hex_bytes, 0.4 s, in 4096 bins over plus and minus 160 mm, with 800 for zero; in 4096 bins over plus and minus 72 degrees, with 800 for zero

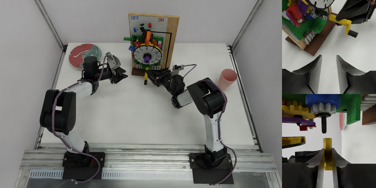R 34 829 608, -61 2 79, 3 100 0, 15. L -98 807 586, 88 22 41, 40 12 -91, 30. Camera 962, -1 87 50, 100 1 0

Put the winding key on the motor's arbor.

808801803806802803FFF800800800800800800AAE
